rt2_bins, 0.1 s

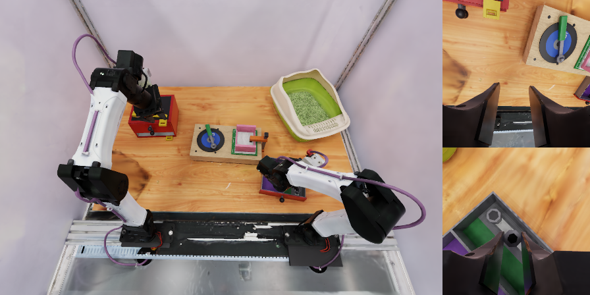R 219 -289 66, 50 -71 -50, -82 -58 1, 20. L 347 254 273, 43 -11 -90, 18 -96 20, 39. Camera -115 11 854, 50 2 -86, 2 -100 -2

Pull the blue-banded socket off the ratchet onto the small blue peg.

0 127 128 127 128 128 128 255 128 128 128 128 128 128 137
